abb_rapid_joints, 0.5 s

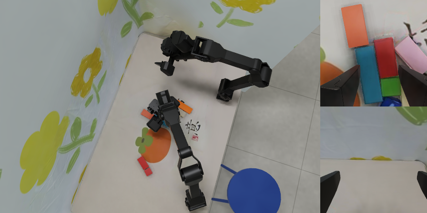R joints 1 70 74 -43 0 0, 355 -278 293, 77 1 -63, 1 -100 -1, 86. L joints -54 119 93 -51 -9 -31, 285 -63 67, 26 -8 -96, -37 -93 -2, 43. Camera 204 155 1316, 7 -20 -98, -95 -31 -1
T_ROB_R: MoveAbsJ [0.5,69.9,74.0,-43.4,-0.2,0.0], vmax, fine, tool0;
T_ROB_R: g_MoveTo 86.0;
T_ROB_L: MoveAbsJ [-53.7,118.7,92.9,-51.4,-9.3,-31.0], vmax, fine, tool0;
T_ROB_L: g_MoveTo 43.0;

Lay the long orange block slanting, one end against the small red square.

T_ROB_L: MoveAbsJ [-67.4,130.0,107.1,-55.0,-15.3,-50.1], vmax, fine, tool0;
T_ROB_L: g_MoveTo 43.6;
